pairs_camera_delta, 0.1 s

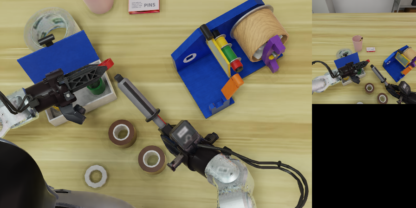R 25 55 849, -57 -39 72, -70 69 -18, 20. L -102 -63 825, 88 -45 16, 26 16 -95, 35. Camera 877, -14 -30 -94

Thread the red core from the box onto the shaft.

R: position x=+0 y=+0 z=+0 grip=-20 | L: position x=+6 y=+1 z=-8 rotation rx=-0.2 ry=+5.6 rz=-4.9 grip=-3
